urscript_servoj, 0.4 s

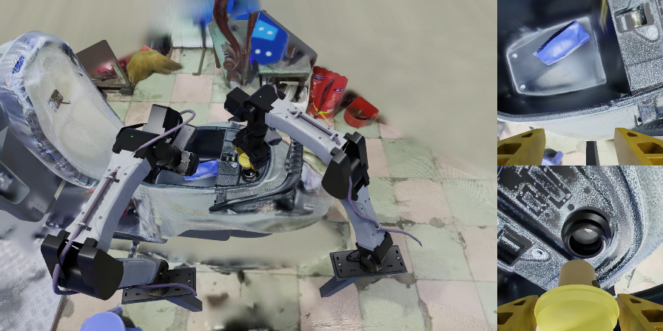R joints 43 127 127 -85 -10 100, 307 16 811, -5 20 -98, -84 -55 -7, 51. L joints -21 77 75 -64 0 6, 285 202 863, 38 -14 -91, -43 -90 -4, 47. Camera -162 44 1563, 51 -3 -86, -10 -99 -2
servoj([0.7442, 2.2093, 2.2223, -1.4869, -0.1717, 1.7441]) # right
rq_move(116) # right
servoj([-0.3645, 1.3410, 1.3100, -1.1235, 0.0076, 0.0984]) # left
rq_move(127) # left

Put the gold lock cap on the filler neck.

servoj([0.7351, 2.2079, 2.1569, -1.4594, -0.1653, 1.7414]) # right
rq_move(226) # right
servoj([-0.3642, 1.3464, 1.2984, -1.1215, 0.0077, 0.0918]) # left
rq_move(126) # left
